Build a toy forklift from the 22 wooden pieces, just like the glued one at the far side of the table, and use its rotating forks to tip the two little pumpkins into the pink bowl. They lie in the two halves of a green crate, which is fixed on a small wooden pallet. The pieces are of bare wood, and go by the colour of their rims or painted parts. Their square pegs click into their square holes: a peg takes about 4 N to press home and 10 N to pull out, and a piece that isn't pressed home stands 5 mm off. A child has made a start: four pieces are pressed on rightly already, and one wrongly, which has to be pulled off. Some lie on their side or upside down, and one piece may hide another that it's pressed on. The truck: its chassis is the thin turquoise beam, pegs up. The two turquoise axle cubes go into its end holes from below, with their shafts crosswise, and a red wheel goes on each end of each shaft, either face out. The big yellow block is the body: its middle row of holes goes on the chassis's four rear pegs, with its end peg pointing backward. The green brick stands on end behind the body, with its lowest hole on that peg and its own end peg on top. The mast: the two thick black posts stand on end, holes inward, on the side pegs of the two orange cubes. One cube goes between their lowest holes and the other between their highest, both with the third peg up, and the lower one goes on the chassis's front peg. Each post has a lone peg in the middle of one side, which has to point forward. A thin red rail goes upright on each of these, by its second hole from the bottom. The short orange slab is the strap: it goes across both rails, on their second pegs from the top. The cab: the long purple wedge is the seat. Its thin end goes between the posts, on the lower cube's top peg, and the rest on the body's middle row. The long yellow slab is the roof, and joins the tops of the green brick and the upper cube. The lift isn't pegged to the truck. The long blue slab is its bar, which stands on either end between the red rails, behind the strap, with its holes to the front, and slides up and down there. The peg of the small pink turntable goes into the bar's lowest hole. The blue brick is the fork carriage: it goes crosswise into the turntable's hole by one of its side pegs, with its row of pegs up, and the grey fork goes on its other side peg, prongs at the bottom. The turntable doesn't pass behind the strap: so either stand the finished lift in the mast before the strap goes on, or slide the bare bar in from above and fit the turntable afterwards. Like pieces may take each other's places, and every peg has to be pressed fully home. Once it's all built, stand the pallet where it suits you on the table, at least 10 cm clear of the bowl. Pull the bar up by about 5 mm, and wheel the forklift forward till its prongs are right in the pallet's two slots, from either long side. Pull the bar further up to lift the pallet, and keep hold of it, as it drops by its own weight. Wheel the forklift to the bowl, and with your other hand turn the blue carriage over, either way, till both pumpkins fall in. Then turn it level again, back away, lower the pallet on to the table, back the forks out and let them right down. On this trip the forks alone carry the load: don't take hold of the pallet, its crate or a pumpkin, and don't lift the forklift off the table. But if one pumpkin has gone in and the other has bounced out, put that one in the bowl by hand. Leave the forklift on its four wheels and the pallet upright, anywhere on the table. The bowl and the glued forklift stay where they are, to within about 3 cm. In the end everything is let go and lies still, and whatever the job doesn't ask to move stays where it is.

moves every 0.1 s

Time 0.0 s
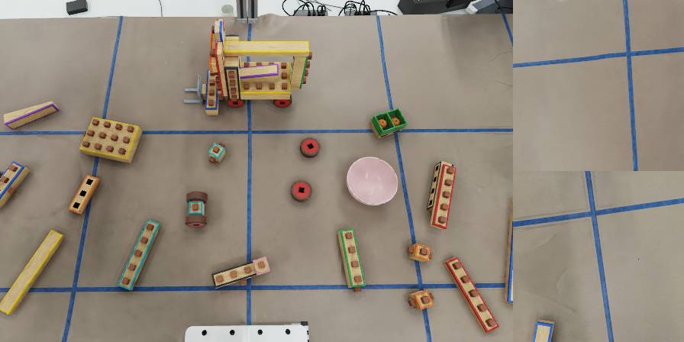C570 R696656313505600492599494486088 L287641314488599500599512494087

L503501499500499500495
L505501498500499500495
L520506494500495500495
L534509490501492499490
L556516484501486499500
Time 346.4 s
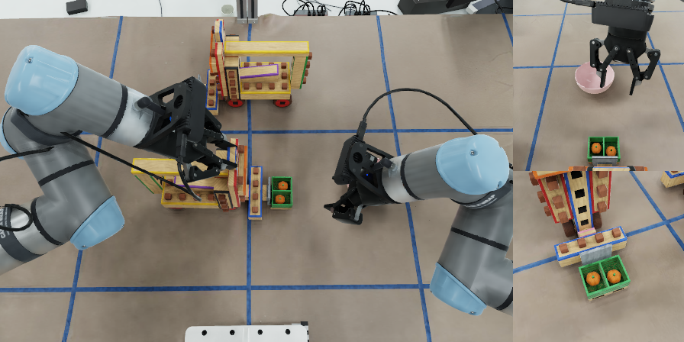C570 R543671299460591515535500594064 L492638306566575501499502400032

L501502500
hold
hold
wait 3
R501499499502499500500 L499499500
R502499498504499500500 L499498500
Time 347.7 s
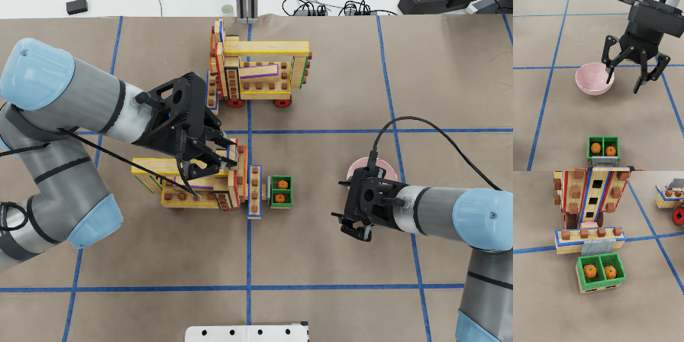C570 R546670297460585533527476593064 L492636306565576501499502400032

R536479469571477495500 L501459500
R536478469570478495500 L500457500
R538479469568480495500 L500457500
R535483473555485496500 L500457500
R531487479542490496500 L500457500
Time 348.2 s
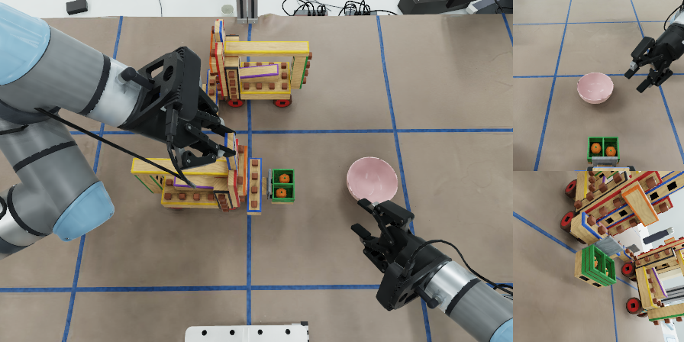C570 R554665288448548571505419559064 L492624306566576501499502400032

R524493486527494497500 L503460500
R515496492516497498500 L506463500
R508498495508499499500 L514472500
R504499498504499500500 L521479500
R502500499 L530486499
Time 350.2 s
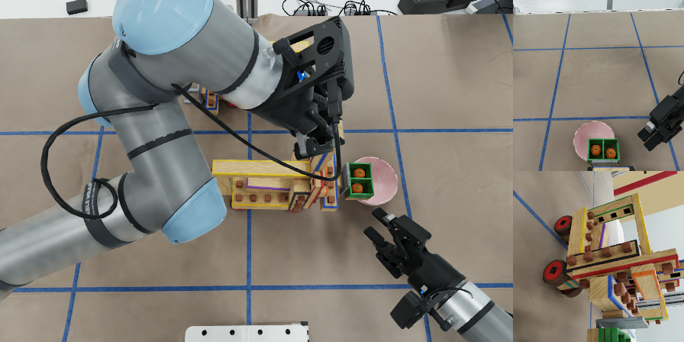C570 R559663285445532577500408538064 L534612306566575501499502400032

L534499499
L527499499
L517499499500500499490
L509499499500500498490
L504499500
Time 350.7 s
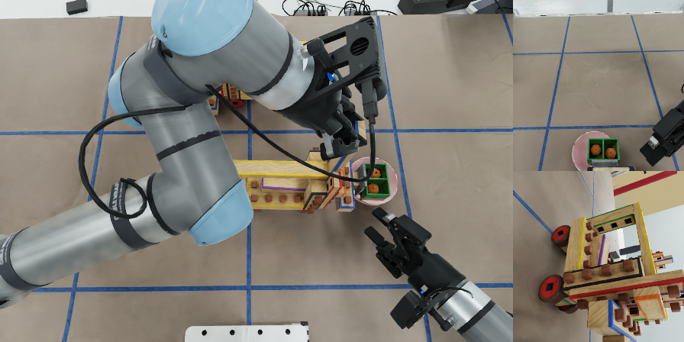C570 R560663285445532577500408538064 L541612306566575501499502400032

L501499500500500497490
hold
hold
hold
hold
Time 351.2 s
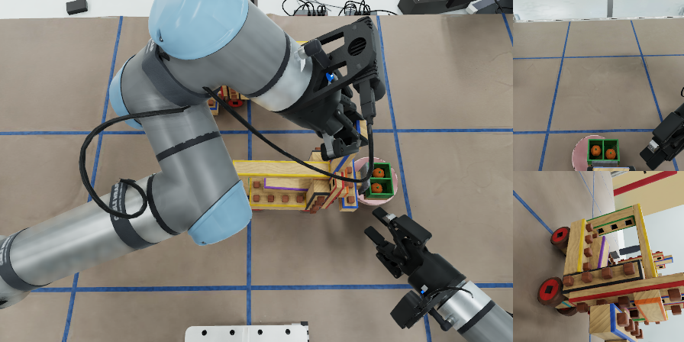C570 R560663285445532577501408538064 L542611305568574501499502400032

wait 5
R499500500
R499501501
R496502504
R493503507
R488505512
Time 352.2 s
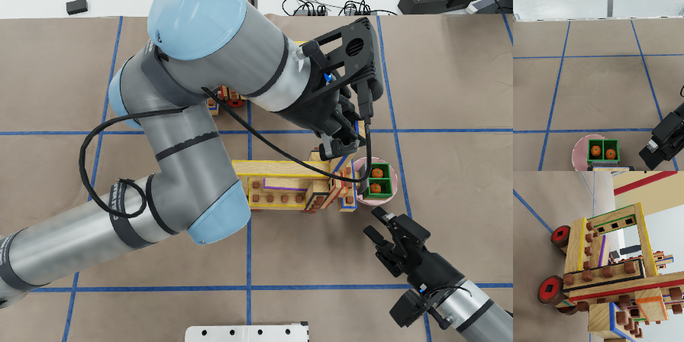C570 R559663286445532577500408538064 L541612306568574501499502400032

R484506516
R481508520
R479509522
R480509522
R480508522499501501500
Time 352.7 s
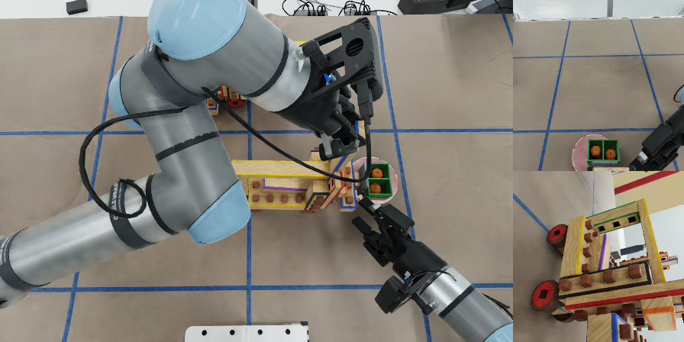C570 R554666291445532577500408538064 L541612306568574501499502400032

R484507518
R486505514
R491503509
R494502506
R496501503
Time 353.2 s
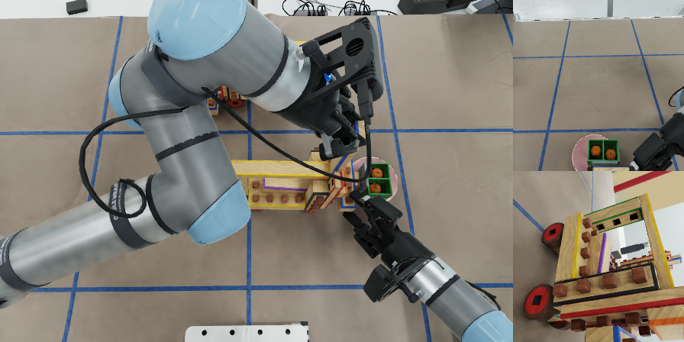C570 R551667295446532578501408539064 L541612306568574501499502400032

R497500502
R498500501
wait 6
R502500500 L501500500
R503500500 L503500500
R507500500 L506500500
R510500500 L509500500
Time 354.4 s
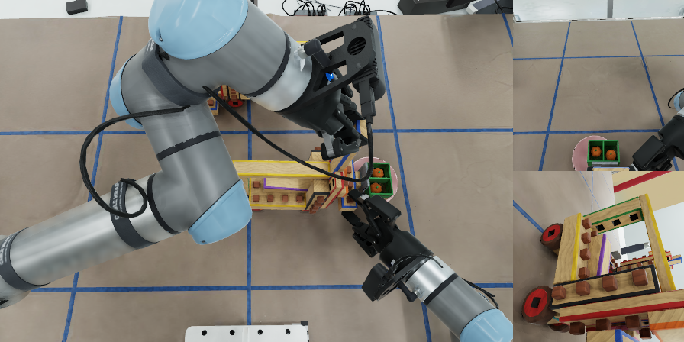C570 R550667295446532578501408539064 L542611306568573501499502400032

R510500500 L509501499
R508500500 L508501499
R506499500 L505501499
R504499500 L503501500
R503499500 L502501500
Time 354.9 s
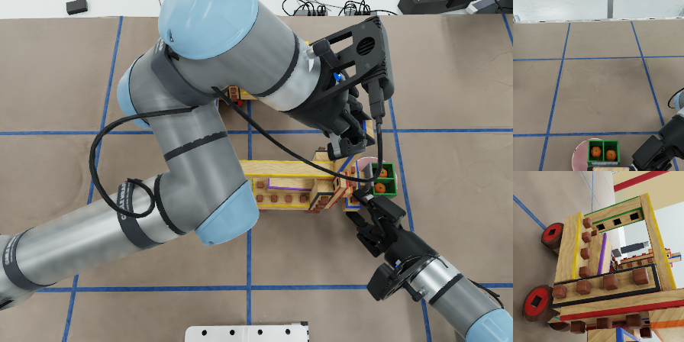C570 R553668295446532578501408539064 L544611306568574501499502400032

hold
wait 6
R499499500
R498497501 L499500500
R498495502 L498500500
R498494502499500501500 L497500500500500499490
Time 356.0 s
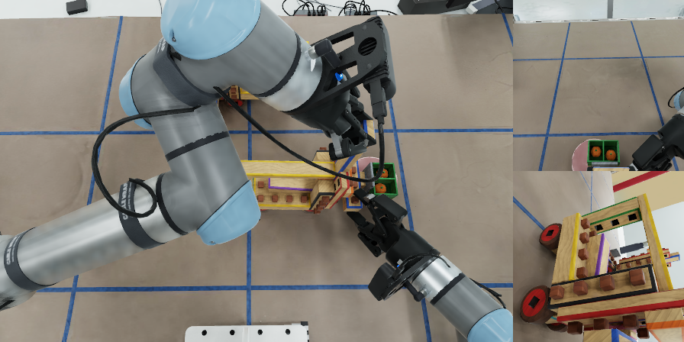C570 R553667296446532578502408539064 L544612306568574501499502400032

R499493503497500501500 L497500500
R500493503496500501500 L497500500
R501493503494500500500 L497500500
R501493503492500500500 L498500500
R501492504489500500500 L498499500
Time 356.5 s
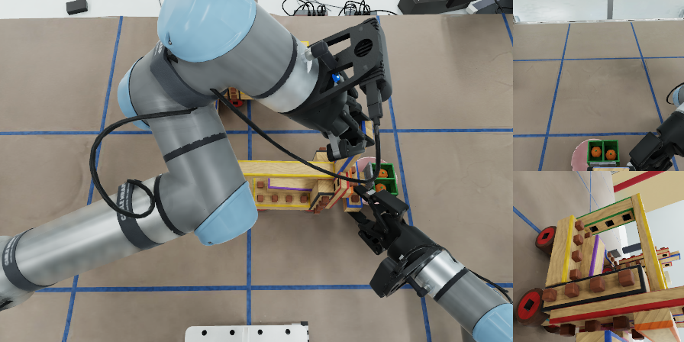C570 R552664297445535576502410543064 L544612305568573501499502400032

R501492505488500500500
R501491506486500500500
R501491507484500500500
R501491508483500500500
R502491509483500500500
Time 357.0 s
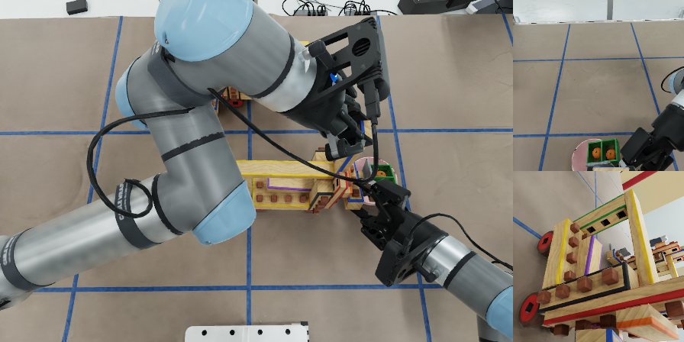C570 R552662298445546570502417556064 L543611305568573501499502400032

R502491510482500500500
R502491511482500501500
R502492511482500501500
R502493512482500501500
R502494512480500500500
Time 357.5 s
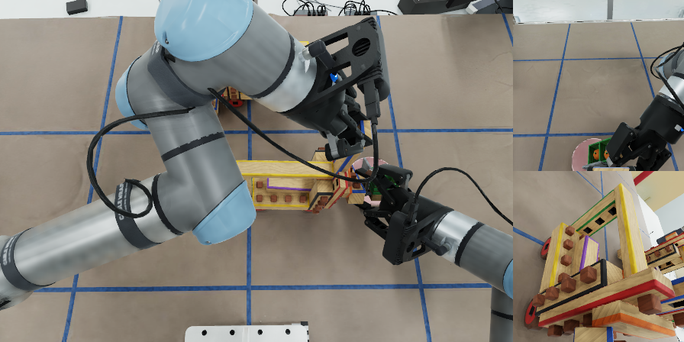C570 R553659302444558560503429570064 L543612305568573501499502400032

R501495512477500500500
R501496512473500501500
R501496511471500501500
R501497511469500501500
R501498511468500501500
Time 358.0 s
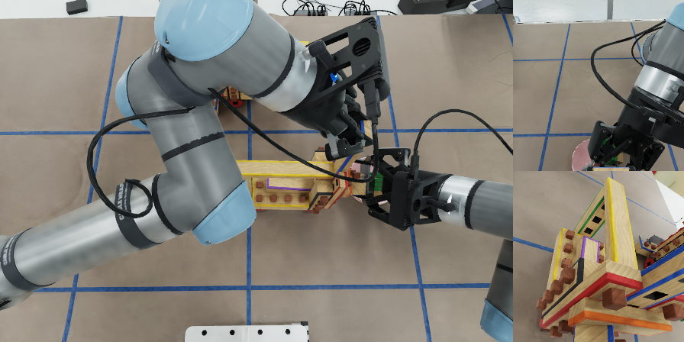C570 R553658305444571542503451587064 L543612305568573501499502400032

R501499511467500501500
R502501511467500501500
R502501511467500501500
R502502511467500501500
R501502511467499500500
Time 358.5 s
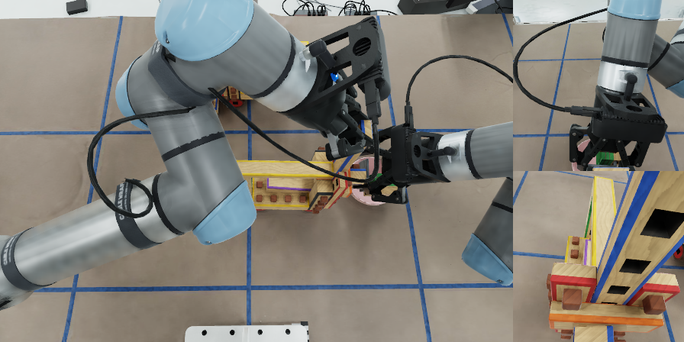C570 R553658308443580518503479598064 L544611305568573501499502400032

R501503511467499500500
R501504510468499500500
R501504510469500501500
R501505510472500501500
R501505510474500501500
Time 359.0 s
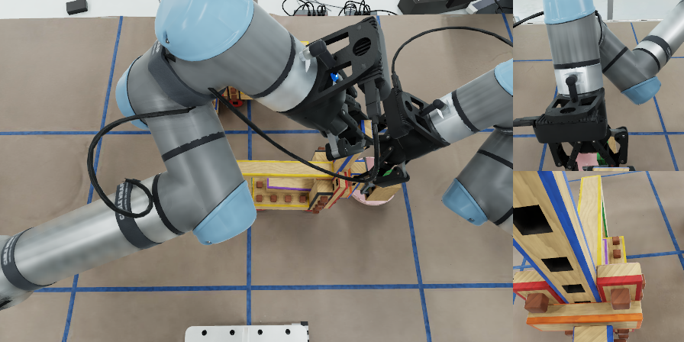C570 R553660311443582491502513599064 L544611305568573501499502400032

R501506509477500501500
R501506509478500500500
R501507507480500500500
R500507507481500500500
R500506505482500500500
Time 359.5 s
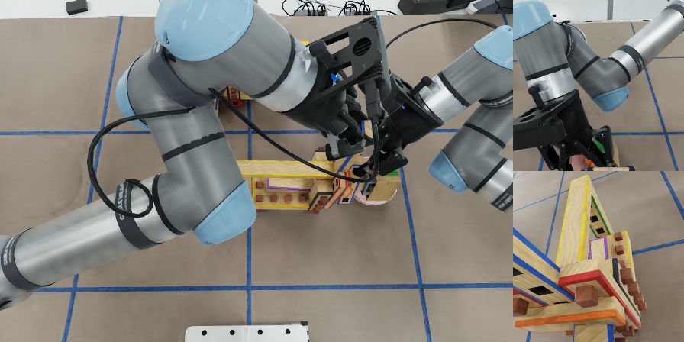C570 R553662313443576471502537593064 L544611305568573501499502400032

R500506505484500500500
R500505504486500500500
R500505504489500501500
R500504503492500501500
R500503502494500501500
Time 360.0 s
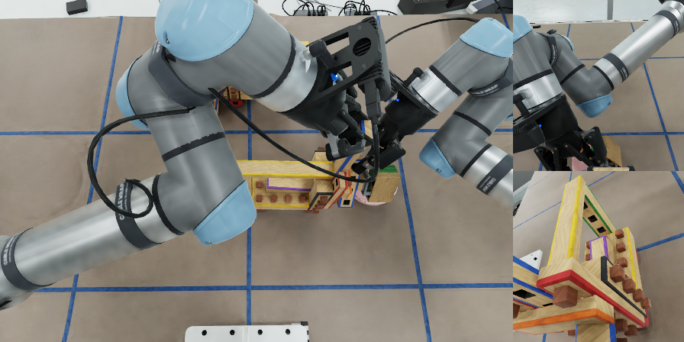C570 R553663314442571460502550587064 L544611305568573501499502400032

R500502501496500500500
hold
hold
hold
hold
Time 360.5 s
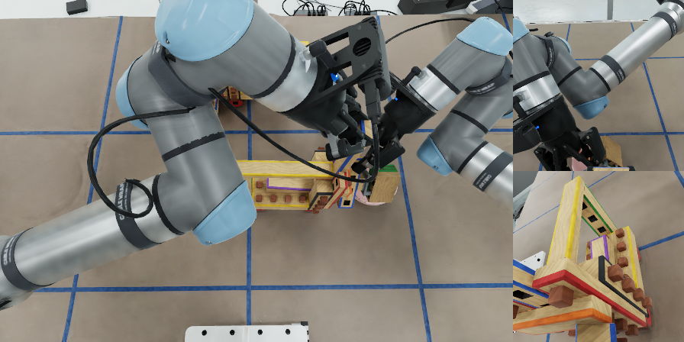C570 R553664314442570458502552585064 L544611305568573501499502400032

hold
hold
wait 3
R498496495503500500500
R496493490507500500500
R496491488508500500500
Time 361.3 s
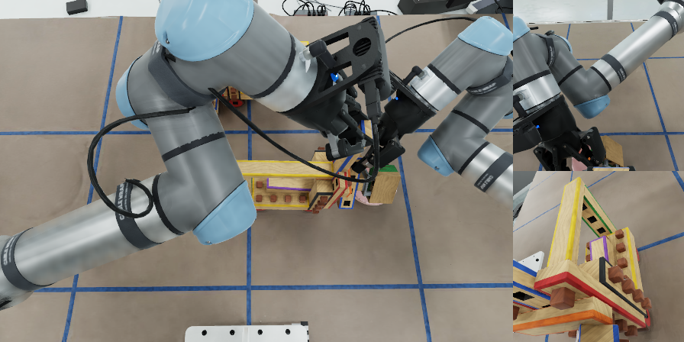C570 R553663314442571460502550587064 L544611305568573501499502400032

R497492487507499500500
R498493487508499500500
R499494488509500500500
R499494489512500500500
R499495489515500500500
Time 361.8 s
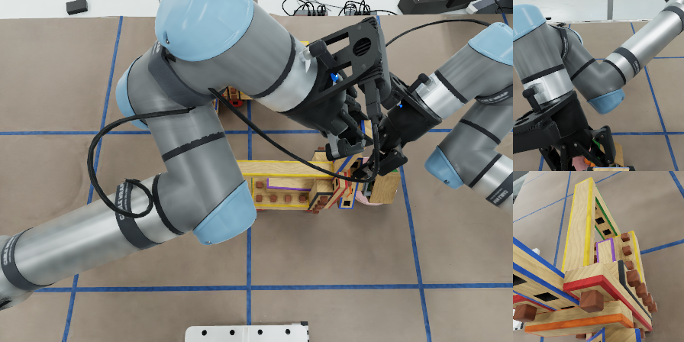C570 R552661311442575467502541591064 L544611305568573501499502400032

R499494487519500500500
R499494485523500499500
R499495484529500499500
R499496483535500499500
R499498483541500499500
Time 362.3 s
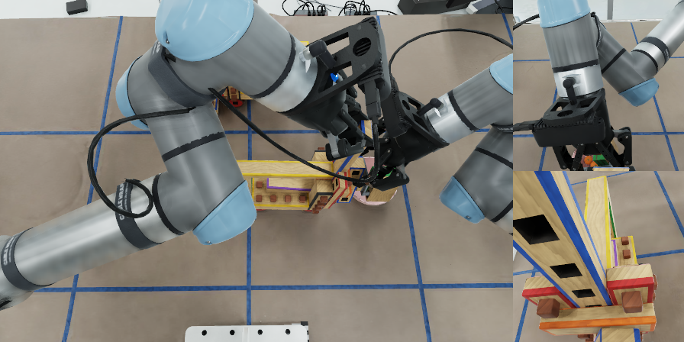C570 R552659308443580485502520598064 L544611305568573501499502400032

R499499482546500499500
R499500483549500499500
R499500483551501499500
R499501484551501499500
R500502484552501499500
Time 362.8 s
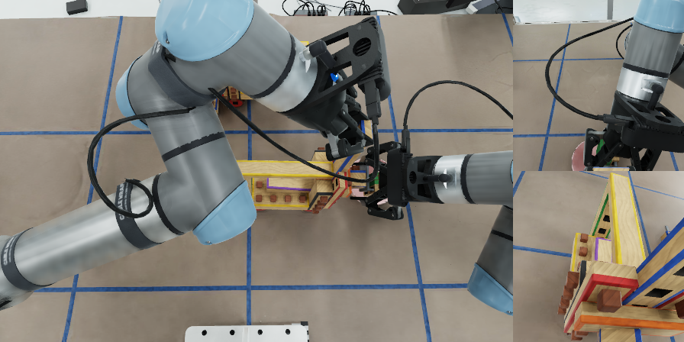C570 R552661303444577529502466594064 L544611305568573501499502400032

R500503484548501499500
R501504484544501499500
R501506484539501499500
R502509484534501499500
R502512485530500499500
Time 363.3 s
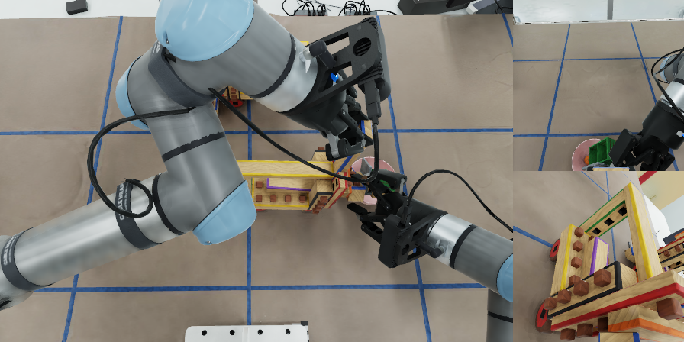C570 R551663299444557561502428569064 L544611305568573501499502400032

R502513486528500499500
R501514488525500500500
R500514489523500500500
R500513492520501500500
R500511493517501500500
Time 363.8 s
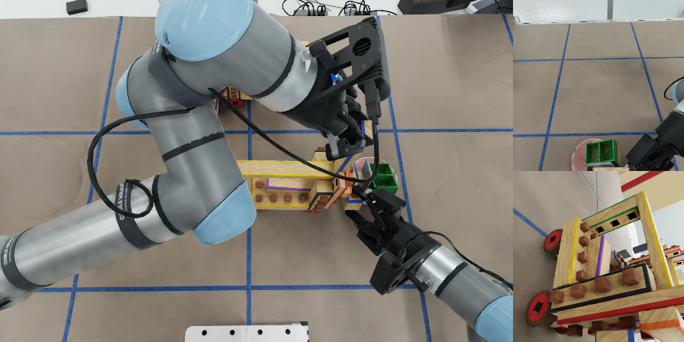C570 R551666296445541573502413550064 L544612305568573501499502400032

R500509495513501500500
R500508496510500500500
R500506497507500500500
R500504497504500500500
R500503498
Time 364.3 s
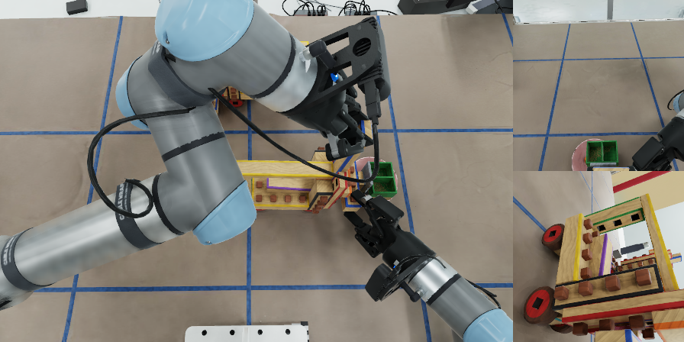C570 R552668295445531578502408539064 L544612305568573501499502400032

R499502498
R499501498
R499501498
hold
hold
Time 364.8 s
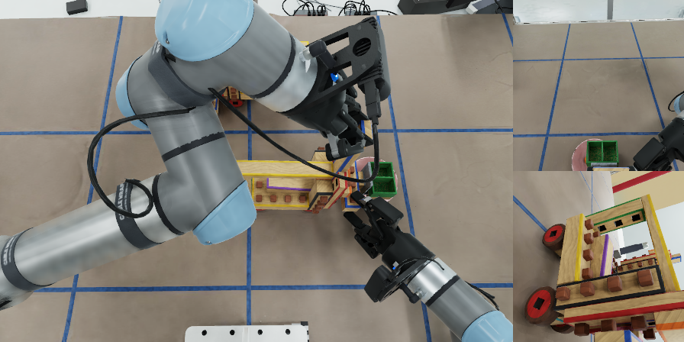C570 R552669295445531578502408538064 L544612305568573501499502400032

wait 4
R501497500
R503495499
R507491494
R511489488
R519485476499501500500
R526483465498501500500
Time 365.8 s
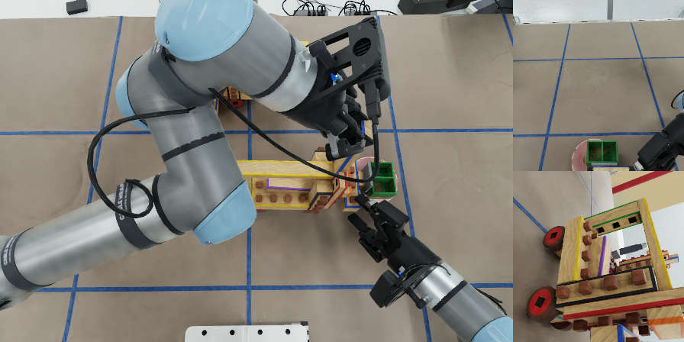C570 R554666292445531578502408539064 L544612305568573501499502400032

R532481454489508503500
R536481447480514505500
R536483444469521507500 L499500500
R532484451468521507500
R532484450462525508500 L498500500
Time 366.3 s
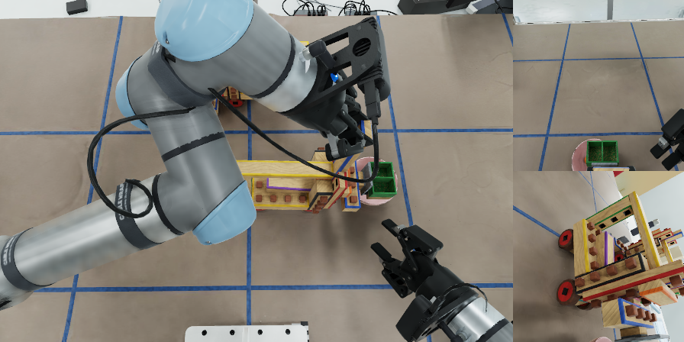C570 R564662277454546576514419557064 L544612305568573501499502400032

R527486459467523507500 L498500500
R532485452459528509500 L492500500
R527488460466524507500 L493500500
R534485449456531509500 L487500501
R538483441450535510500 L479500501
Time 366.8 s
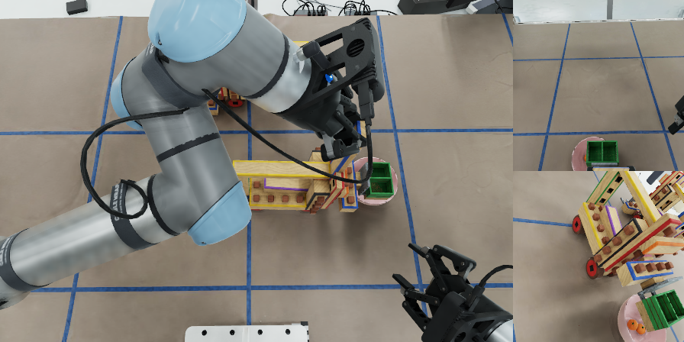C570 R572658263467571563537449577064 L542612305568573501499502400032

R542481433443539512500 L470500502
R538482437447536510500 L463500502
R533484445454532509500 L458500502
R523487461468523505500 L456500502
R514490475479515504500 L455500502
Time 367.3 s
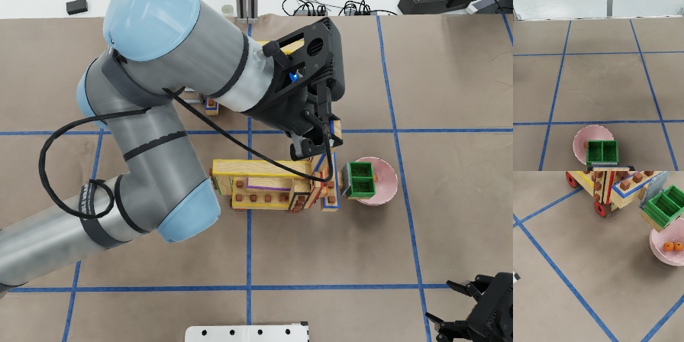C570 R582654246475592530567494574064 L531612306568573501499502400032

R508494486488508502500 L454500502
R504496493494504501500 L454499501
R502498497497502500500 L455499501
R501498499 L457499501
L463501501
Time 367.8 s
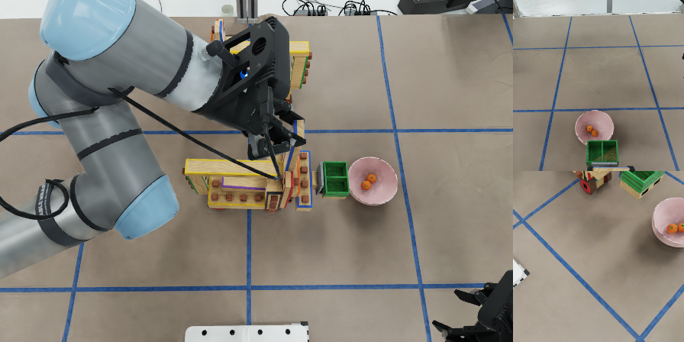C570 R584653243476594524571500571064 L518612306568573501499502400032

L470502501
L479509501
L486515501
L492525501
L496532501
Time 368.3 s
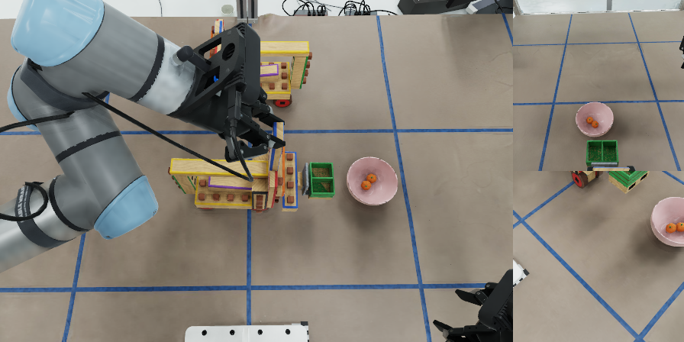C570 R584653243476594524571500570064 L511615306569573501499502400032

L498540501
L499544501
L500545501
L500546500
L500541500
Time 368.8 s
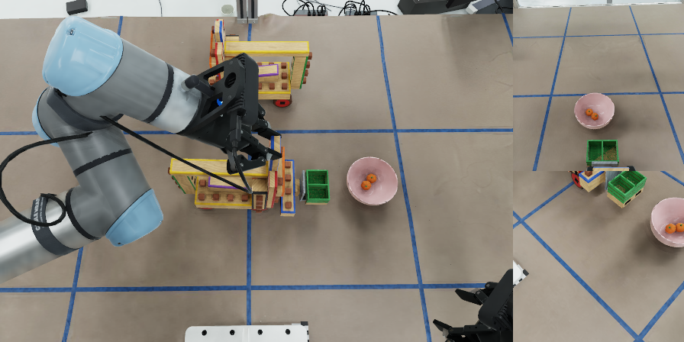C570 R584653243476594524571500570064 L511627306569573501499502400032

L500537500
L500527500
L500520500
L500515500
L500512500
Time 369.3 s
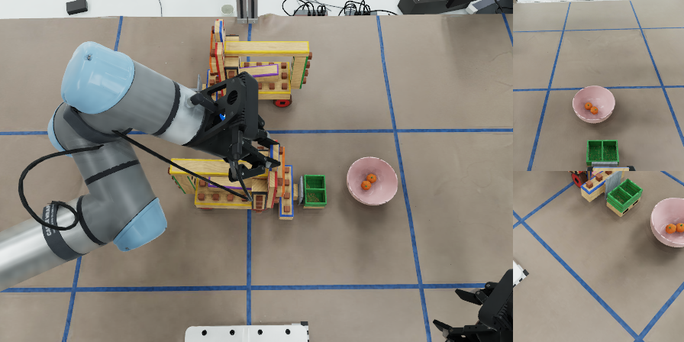C570 R584653243476594524571500570064 L511634306569573501499502400032

L500511500
L500511501
L500509501
L500508501
L500506500
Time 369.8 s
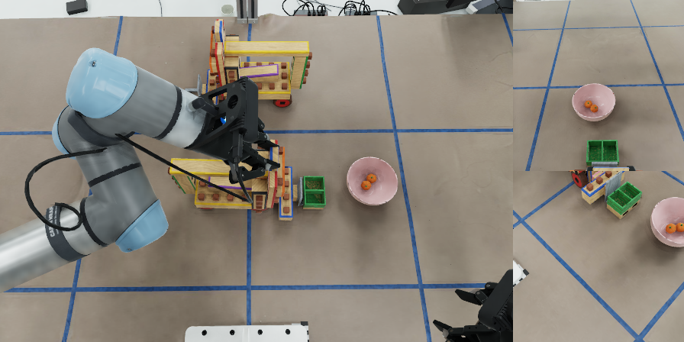C570 R584653243476594524571500571064 L511637306569573501499502400032

L500504500
L500503500
L500503500
L500502500
hold
hold
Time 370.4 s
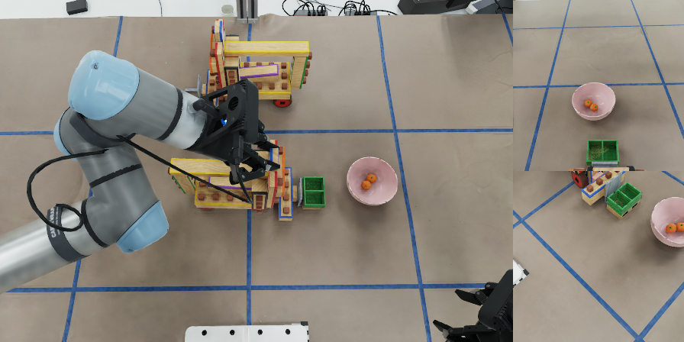C570 R584653243476594524571500571064 L511638306568573501499502400032

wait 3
L500501500
hold
hold
L498501500
L496500500
L490500500
L485499501
L480498501
L476497501
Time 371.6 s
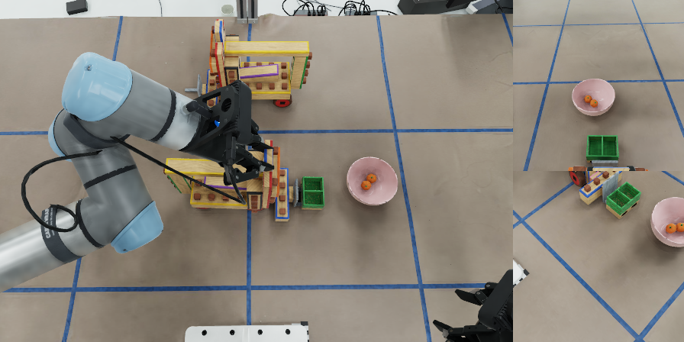C570 R584653243476594524571500571064 L508639306568573501500502400032

L473497501
L472497501
L473497501
L475497501
L480497501
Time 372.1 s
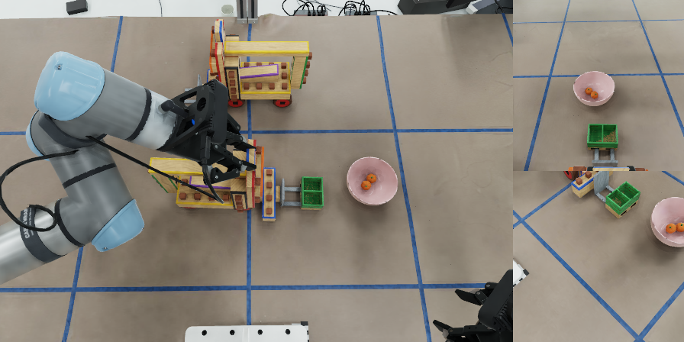C570 R584653243476594524571500571064 L500639306568573501500502400032

L485497501
L491498501
L495498500
L497500500
L499501500
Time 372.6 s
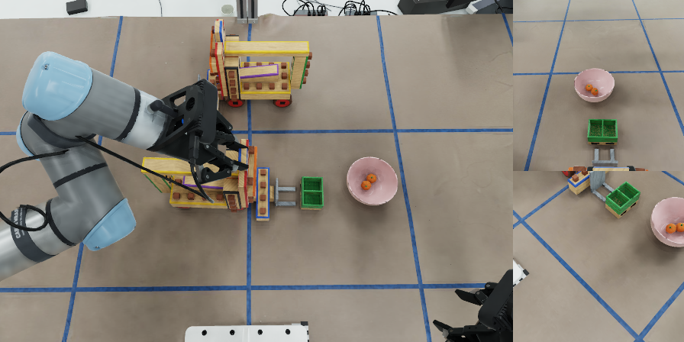C570 R584653243476594524571500571064 L497639306568573501500502400032

L499502500
L499502501
L500502501
L500502501
L499502501
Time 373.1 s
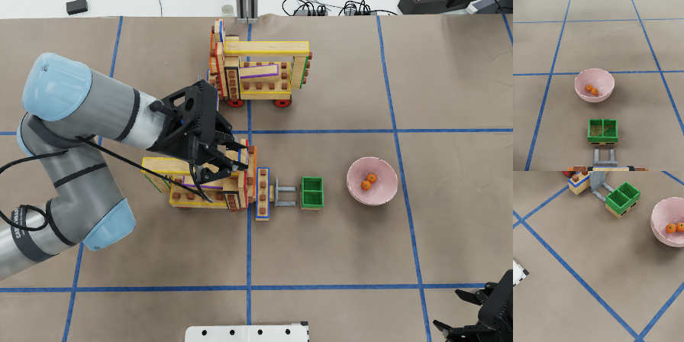C570 R584653243476594524571500571064 L497639306568573501499502400032

L500501500
hold
hold
hold
L500500500500500499520
L500500500500500499520
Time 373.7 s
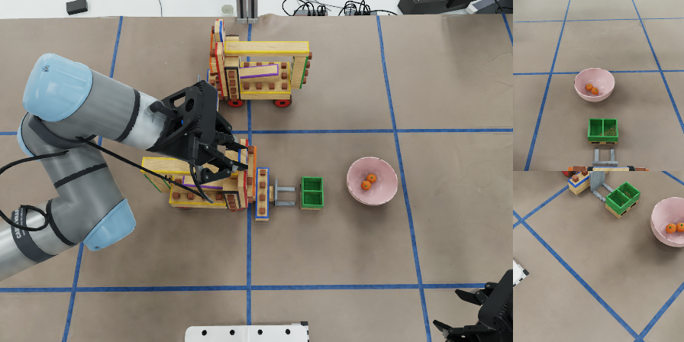C570 R584653243476594524571500571064 L497639306568573501499502400032

L500499500500500499520
L500500500500500500520
L500498500500500500519
L500497501
L499484500
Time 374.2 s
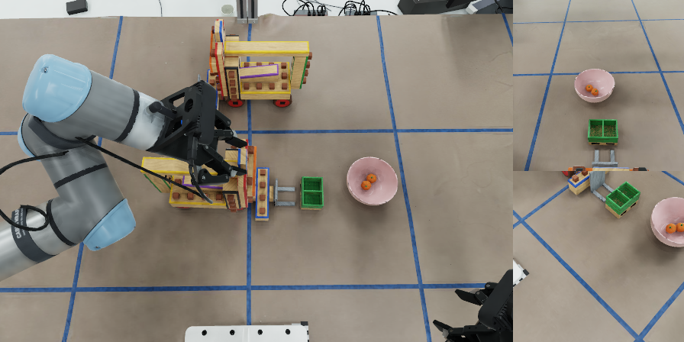C570 R584653243476594524571500571064 L497639306569572501499502400052

L499472500
L493460499
L486452498
L467456494
L448461491
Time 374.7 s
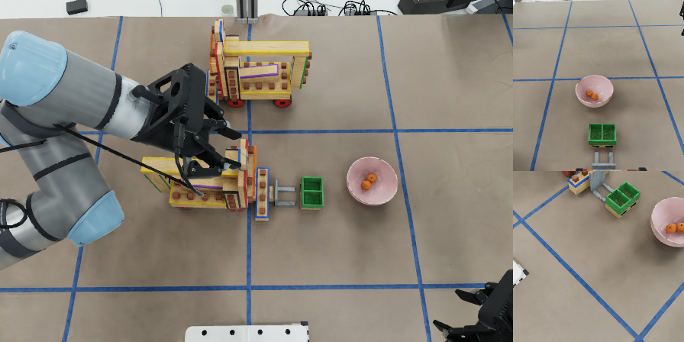C570 R584653243476594524571500571064 L494629306569573501499502400052

L426467487
L410470484
L405472483
L404473482
L420478485
